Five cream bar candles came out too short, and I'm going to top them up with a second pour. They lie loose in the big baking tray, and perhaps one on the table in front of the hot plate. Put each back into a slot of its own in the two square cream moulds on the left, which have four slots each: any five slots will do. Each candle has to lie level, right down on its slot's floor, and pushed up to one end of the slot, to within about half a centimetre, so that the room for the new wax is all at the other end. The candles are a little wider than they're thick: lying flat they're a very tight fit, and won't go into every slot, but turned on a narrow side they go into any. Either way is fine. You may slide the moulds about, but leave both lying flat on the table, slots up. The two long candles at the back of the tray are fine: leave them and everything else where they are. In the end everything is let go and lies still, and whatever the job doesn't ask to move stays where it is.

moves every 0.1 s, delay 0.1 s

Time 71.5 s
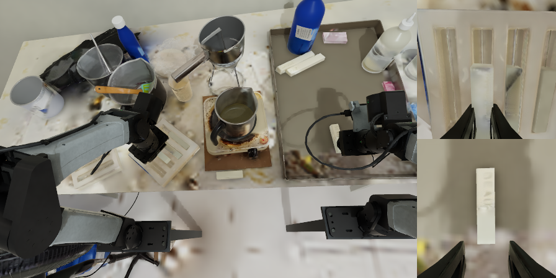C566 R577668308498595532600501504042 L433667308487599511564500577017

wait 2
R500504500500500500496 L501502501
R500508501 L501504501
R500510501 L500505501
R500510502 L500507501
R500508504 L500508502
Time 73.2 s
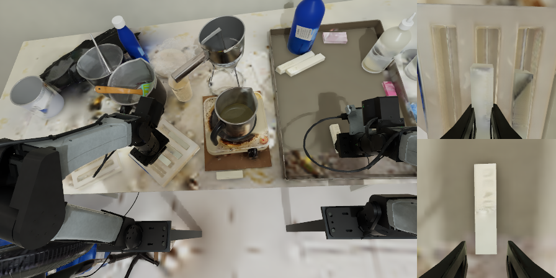C566 R577673308498595533600501504039 L432671308487599510563500577017

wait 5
L501500500
hold
L502499501
L502498502
L502498502
L502498502
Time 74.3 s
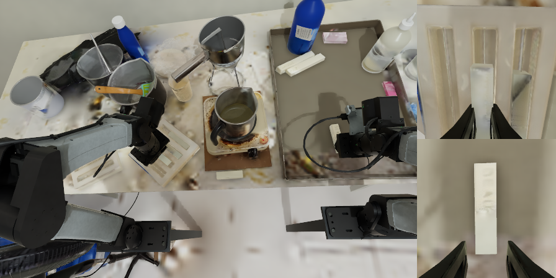C566 R577673308498595533600501504039 L432671308487599511564500577017

L502498503
L502498503
L502498503
L502498503
L502498503
L502498503
L501498503
L501498503
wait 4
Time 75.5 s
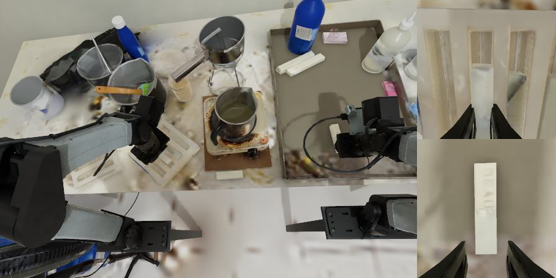C566 R577673308498595532600501504039 L432671309487599511564499577017

hold
R500502500 L500502499
R500504500 L499503499
R500506500 L499506499
R500507502 L499508498
R500506503 L500509498
R500506504 L500509497
R500506505 L500509495
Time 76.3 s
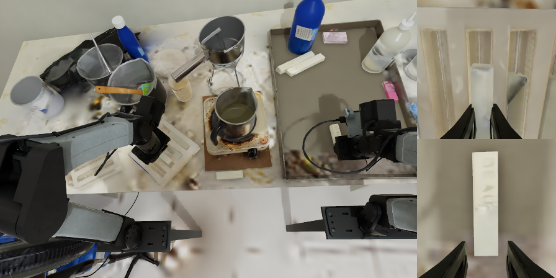C566 R577676307498595531600501504039 L433672310487599511564499577017

R500505505 L500509494
R500504505 L501509493
R500504505 L502509492
R500502504 L504508490
R500501503 L506508488
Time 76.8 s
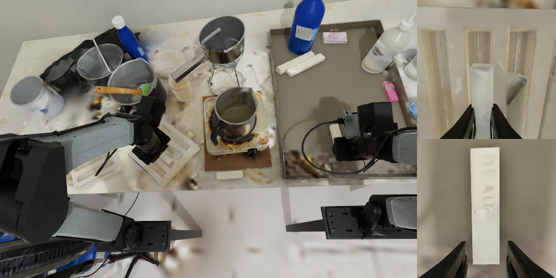C566 R577679307498595531600501504039 L433672310487598512564500577017

R500499504 L506509488
R500498504 L506509487
R500499503 L507509486
R500499502 L507510486
R500499502 L507510486497500498490
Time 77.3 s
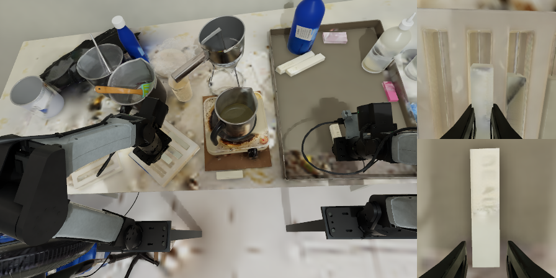C566 R577679308498595532600501504039 L433672310483598513563500578017

L507510487497500497490
L507510487497500497490
L507510487497500497490
L507510487497501497490
L507510487497501496490
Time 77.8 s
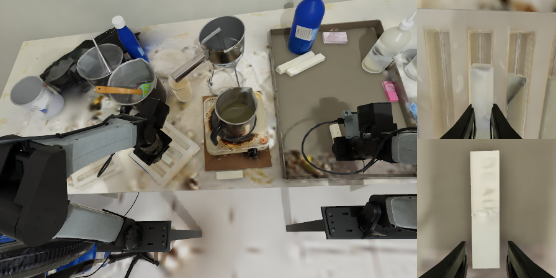C566 R577679308498595532600501504039 L433671309482597514563500578017

L507510487496501496490
L507510487496501496490
L506509488496501496490
L504508489496501496490
L501505491496501496490
L499503493496501496490
L499501494496501496490
L498500496497502497490
L499500497498502498490
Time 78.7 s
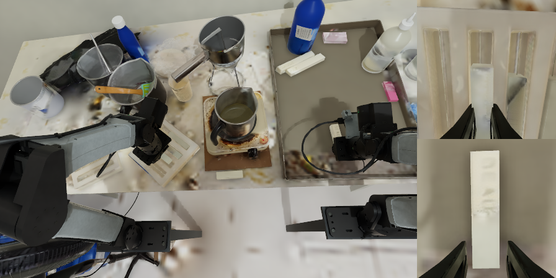C566 R577679308498595532600501504039 L433672309485598513562500578017

L500500496498502498490
L500502496
L500504496
L500505496
L500506496
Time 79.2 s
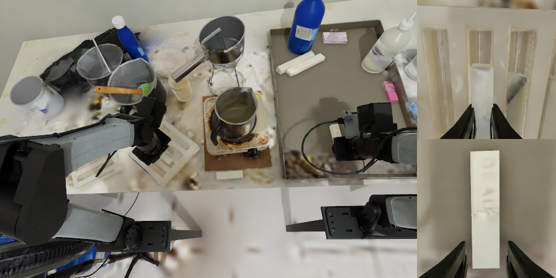C566 R577679308498595532600501504039 L433672309486598512563499578017

L500506495
L499506495
L499506495
L499506495
L499506495
L499506495
L499505494
L499505494
L499505494
L499502494
L499499494
L499493494
L499487495
L500488496
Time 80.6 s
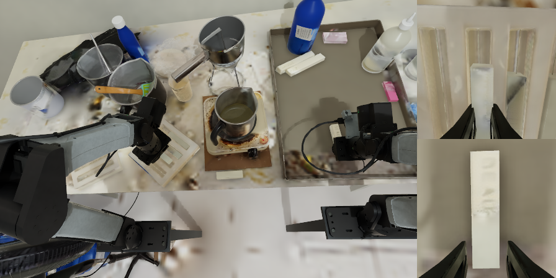C566 R577679308498595532600501504039 L433672309487598512563499577017

L500490497
L500493500
L500496503
L500495504
L500495504
L500495503
L500495503
L499495503
L499495503
L500495503
L500495503
L499496503
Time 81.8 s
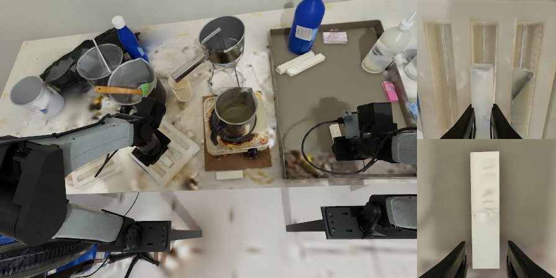C566 R577679308498595532600501504039 L433672308487599510564500577017

L499497503
L499498502
L499499501
hold
hold
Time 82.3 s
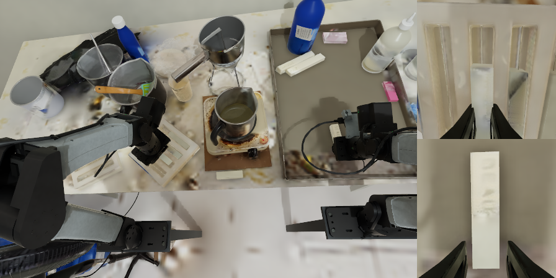C566 R577679308498595532600501504039 L433671308487599511564500577017

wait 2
L500501500
L500503500
L500506499
L500509499
L499509498
L499511497
L499513495
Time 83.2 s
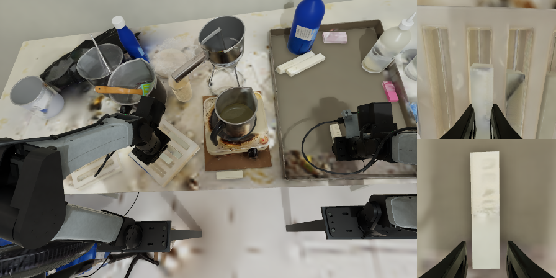C566 R577679308498595532600501504039 L433671310487598513564498577017

L501513492
L502513489497500502490
L503512487497500502490
L504512486497500501490
L502511488497498501490
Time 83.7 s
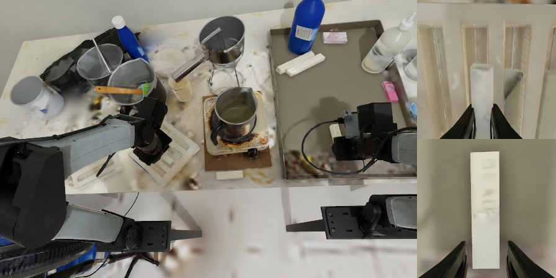C566 R577679308498595532600501504039 L434672309487598513565498576017

L501510489498498501490
L502509489497498500490
L501510489497498500490
L501510489497498499490
L501510489497498499490
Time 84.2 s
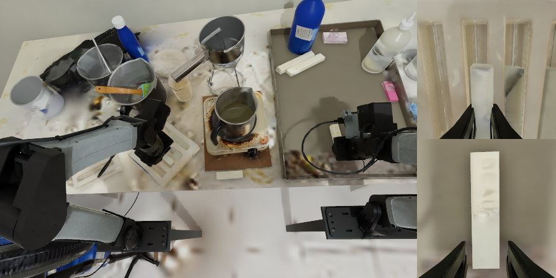C566 R577679308498595532600501504039 L434672309485598514565499576017

L501510489497498499490
L501510489497498499490
L502509490497498499490
L502509489496499499490
L501509490496499499490
L501510490496499498490
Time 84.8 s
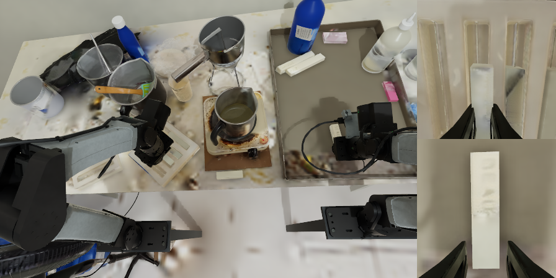C566 R577679308498595532600501504039 L434672309485598514564499577017

L502509490496499498490
L502506490496499498490
L502503490496499498490
L501496490496499499490
L502490491497499498490
L498488494497499499490
L495488500
L494494504
L493499504500500500490
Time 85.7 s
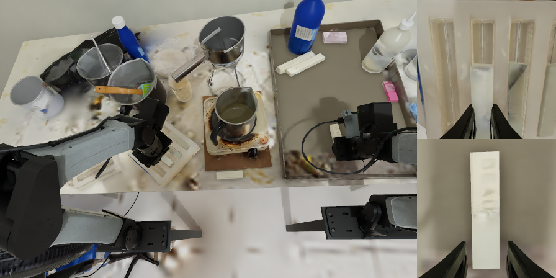C566 R577679308498595532600501504039 L434669308485598513564500577017

L495502503
L497505502
L498508501
L497508500
L497508499
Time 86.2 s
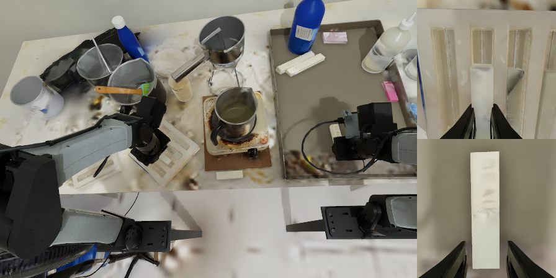C566 R577679308498595532600501504039 L433669309485598514564499577017

L497508497
L497508496
L497508495497500500490
L497508495497500500490
L497507496
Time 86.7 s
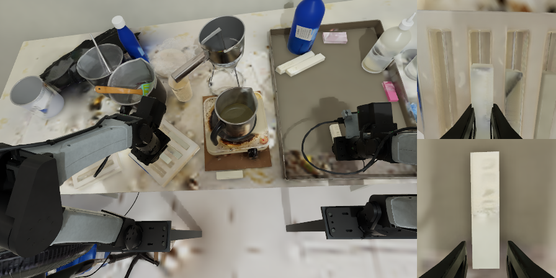C566 R577679308498595532600501504039 L432670309485598514564499577017

L499504498
hold
hold
hold
hold
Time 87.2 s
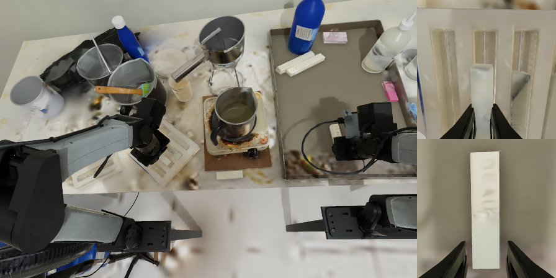C566 R577679308498595532600501504039 L432671308485598513564500577017

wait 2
L500501500
L500502501
L501505501
L501507501
L501507501
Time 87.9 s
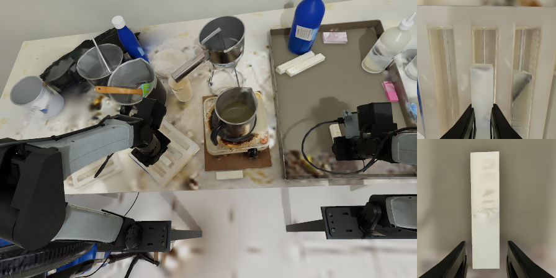C566 R577679308498595532600501504039 L432672308485598512564501577017

L502506501
L502506500
L504504499
L505502498
L507500496
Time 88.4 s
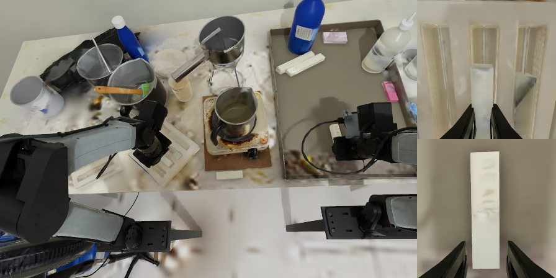C566 R577679308498595532600501504039 L432674308485598512564500577017

L508500495
L507500496
L505499497
L504498498
L504498498
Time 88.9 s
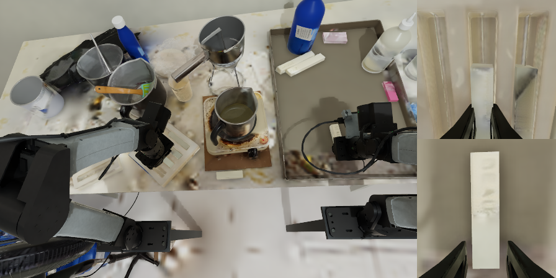C566 R577679308498595532600501504039 L434675307485598512564501577017

L503498499
L502498500
L502498500
L502497500
L502497501
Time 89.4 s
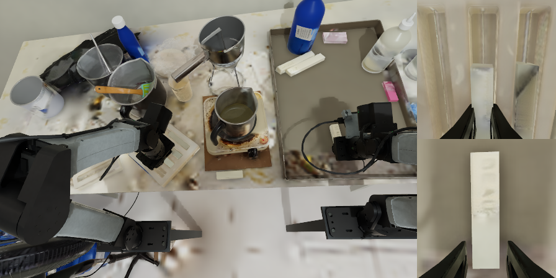C566 R577679308498595532600501504039 L435675306485598512564501577017

L501497501
L501497501
L501498501
L501498501
hold
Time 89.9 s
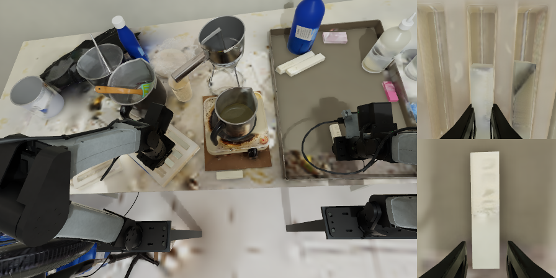C566 R577679308498595532600501504039 L435674307485598513564500577017

hold
hold
R500500500501500500471 L499500500500500500514
R500500500501500500471 L499500500500500500514
R500500500500500500485 L499500500500500500511
R500500500500500500489
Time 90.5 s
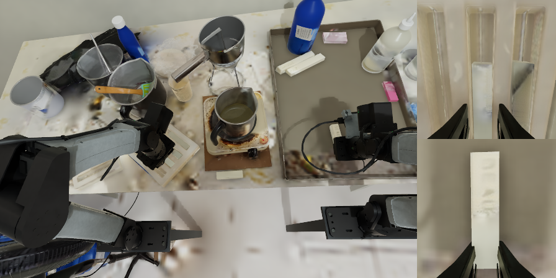C566 R577679308498595532600501504021 L435674307485598513564499577030

R500500500501500500489
R500500500500500500489
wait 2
R500497500 L500498499
R500495501 L500495500
R500487502 L500488500
R500481504 L500481499500502499500
R499473506500500501490 L504472500501504497516
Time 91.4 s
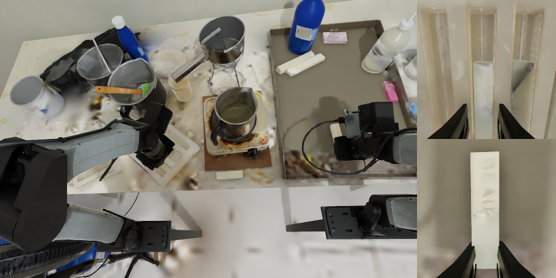C566 R577676309498594533600501504021 L435672306485598513564499577030

R497470504 L509466502502506495516
R488469498497500504490 L517463502502510492509
R480470492496501507490 L522463500502513490500
R464470485495501511490 L529463497502516488500
R453471481495503515490 L534463496502519486500
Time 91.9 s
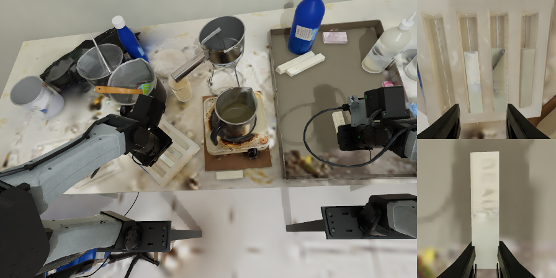C566 R573663311494593537600504505021 L440659307496598520570488570045

R451474479495504516490 L534466497502519486500
R455477481494506515490 L531470498502517487500
R459479483494507514490 L529472498503516488500
R473485489495506511490 L521480499502512491500
R473483491497507511490 L522478500503511491500
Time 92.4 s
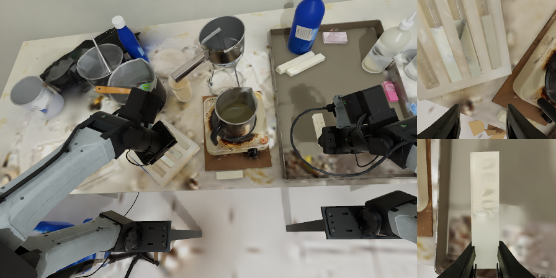C566 R556654305480592535598519506021 L449649305513597522579477557045

R470481491497506511490 L523476501503512490500
R461476491498505512490 L527471502504514489500
R471480495499505510490 L522475503504511491500
R472480495499506510490 L523475503504511491500
R470479494499506511490 L524475501504512490500
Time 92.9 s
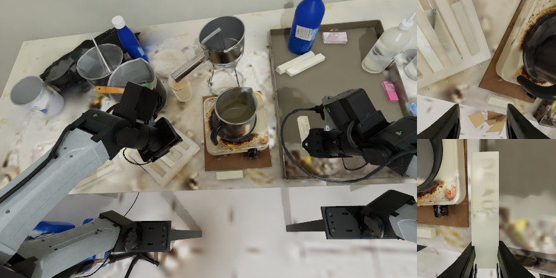C566 R544648301470589533595531502021 L456642304525594523583467545045

R462475493500505512490 L527470501505513488500
R472478497500505510490 L522474502505511490500
R472478499501506510490 L523473502505511490500
R468476499501506511490 L525473502505512489500
R460472498502506513490 L528469502505514488500
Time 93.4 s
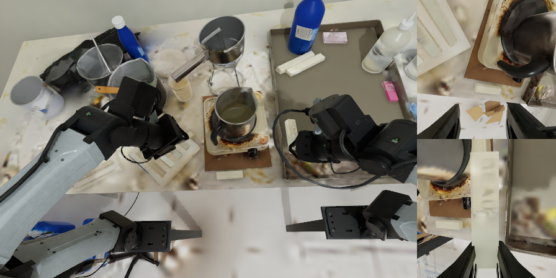C566 R532643296461586531591541500021 L463635304536591522584458535045

R469476502502505511490 L523473503505511490500
R469477503502507510490 L524472502505512489500
R466477502502507511490 L525472500505513489500
R458473499502506512490 L528468500506514487500
R468477503502505511490 L524473502505512489500
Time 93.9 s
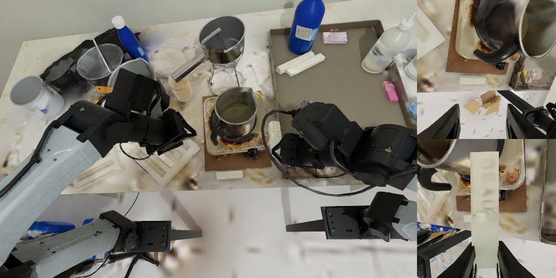C566 R521636293452582532586551499021 L469629304547586520583449524045

R467476506502506511490 L526475501505512489500
R464477505502506511490 L528475501506513488500
R459476503503505512490 L531475502506513488500
R465478504503505511490 L527477505506511489500
R470480507503506510490 L527480507506510490500
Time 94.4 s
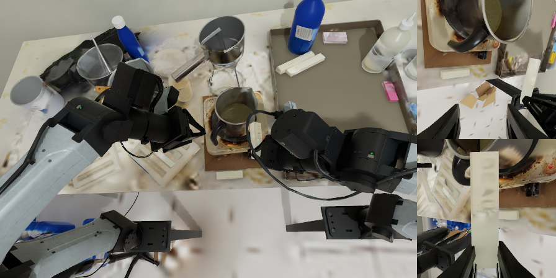C566 R508631290444576532580560497021 L477622302558580516579440512045

R473481509503505509490 L526482507506509490500
R473482508503504509490 L526483507506508490500
R475484507503504508490 L524483507506508491500
R478485507503503507490 L522484508506507491500
R480485507503503506490 L520485508506506492500
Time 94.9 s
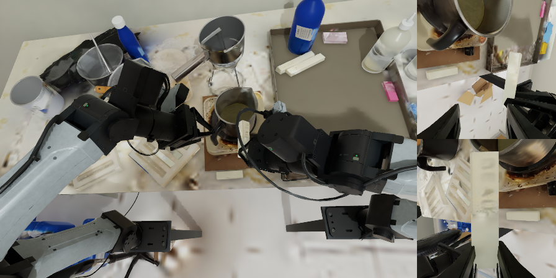C566 R501628291440573534576565495021 L482621301563576513576436506045

R482486507503503506490 L519485508506505492500
R482487507503503506490 L519486508505505493500
R483488507503502506490 L518488507505505493500
R483488507503502505490 L518488507504505493500
R486488506503502505490 L516488508505504493500
